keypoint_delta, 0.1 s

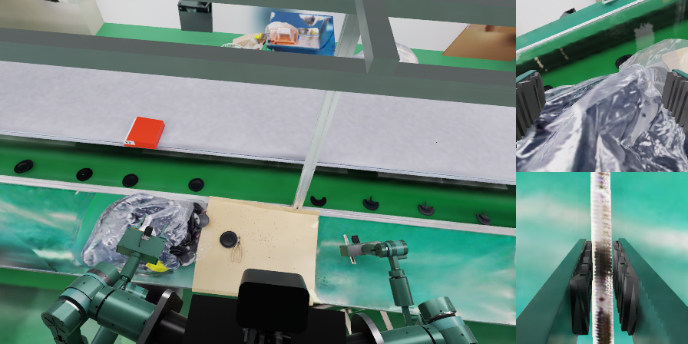R 457 1292 460, -4 93 36, 99 0 14, 13. L -387 1107 490, 10 36 93, 92 31 -22, 80. Camera 1349, 2 83 56, 100 -3 0

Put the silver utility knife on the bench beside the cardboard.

R523520496522501504496501496
